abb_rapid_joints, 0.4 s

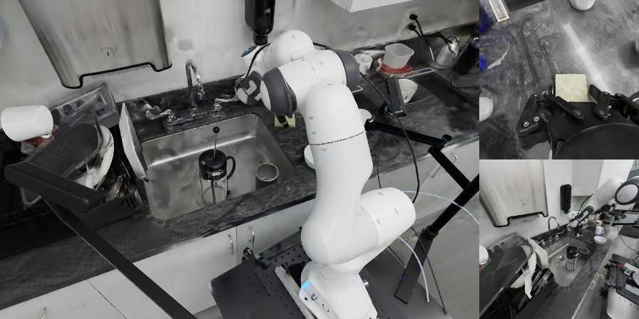R joints -5 43 -13 -91 -21 119 -62, 598 -268 13, -26 -40 -88, -84 55 0, 86. Camera -167 375 863, 58 -32 -75, -48 -88 0
MoveAbsJ [-4.5,42.6,-13.4,-91.0,-20.5,119.3,-61.5], vmax, fine, tool0;
g_MoveTo 86.5;

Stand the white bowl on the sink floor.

MoveAbsJ [-4.4,36.3,-11.7,-91.1,-19.3,112.6,-63.1], vmax, fine, tool0;
g_MoveTo 84.6;
